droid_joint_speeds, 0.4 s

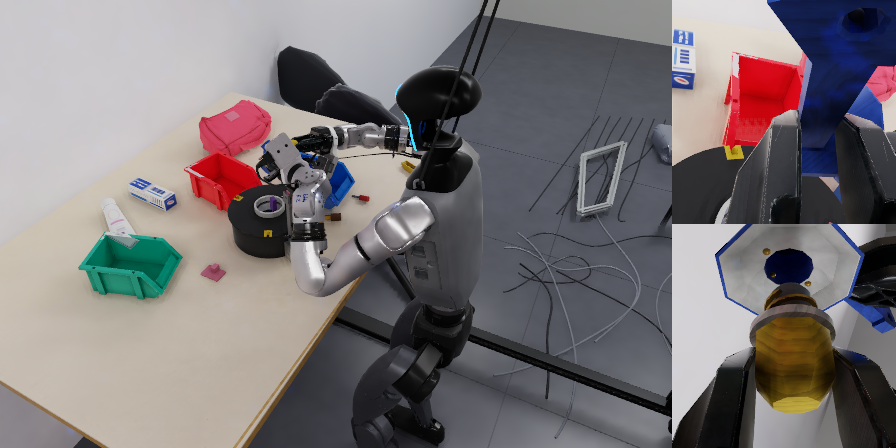R joints -55 -54 36 13 -97 -6 -42, 360 -41 221, 39 91 14, -90 34 25, 27. L joints -51 31 -8 -32 -90 45 60, 355 53 240, 94 -33 -13, -28 -92 29, 14. Camera -285 827 881, 40 -66 -64, -85 -52 0

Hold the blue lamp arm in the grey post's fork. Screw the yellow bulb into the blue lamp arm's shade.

[-0.05, 0.05, 0.04, 0.00, -0.02, -0.01, 0.08, 1.00, 0.00, 0.00, 0.00, 0.00, 0.00, 0.00, 0.00, 1.00]
